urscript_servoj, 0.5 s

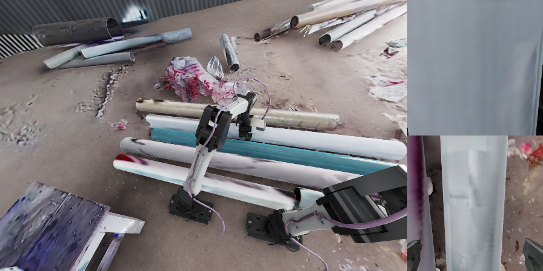R joints -66 98 74 -53 7 25, 129 -507 123, -2 -25 -97, -100 2 1, 90. L joints -21 136 112 -58 14 68, 443 -43 47, 3 -27 -96, -100 0 -4, 90. Camera -80 1 733, 54 24 -81, 24 -96 -12
servoj([-1.1554, 1.7090, 1.2889, -0.9214, 0.1197, 0.4282]) # right
rq_move(0) # right
servoj([-0.3732, 2.3708, 1.9528, -1.0170, 0.2414, 1.1913]) # left
rq_move(0) # left

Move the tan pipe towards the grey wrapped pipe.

servoj([-0.3743, 2.3734, 1.9348, -0.9945, 0.2329, 1.1821]) # left
